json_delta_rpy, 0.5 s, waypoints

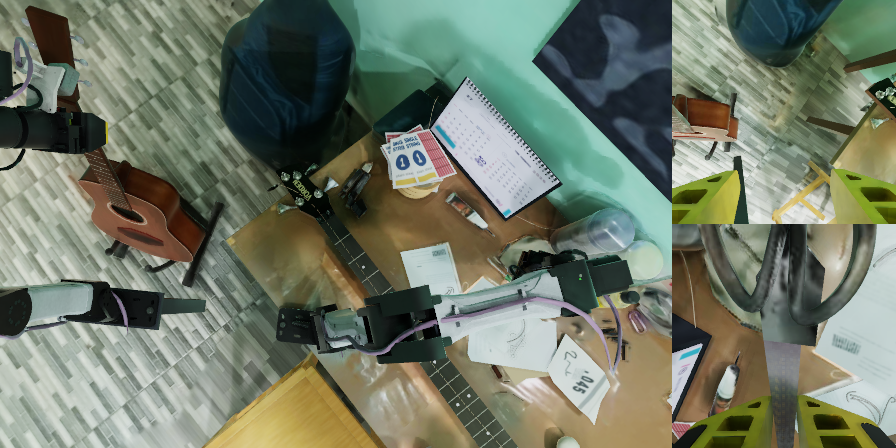R 144 -596 140, 17 -10 -98, -96 22 -19, 12. L 294 186 288, 34 -29 -89, -8 -96 28, 48. Camera 53 -250 1044, 17 2 -99, 10 -99 0

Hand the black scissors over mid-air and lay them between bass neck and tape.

{"right": {"position": {"x": 86.8, "y": 137.5, "z": 77.0}, "rotation": {"roll": -1.1, "pitch": -35.1, "yaw": 15.9}, "grip": 0.00}, "left": {"position": {"x": 29.3, "y": -147.1, "z": -7.7}, "rotation": {"roll": -29.9, "pitch": 9.0, "yaw": -10.0}, "grip": 0.50}}
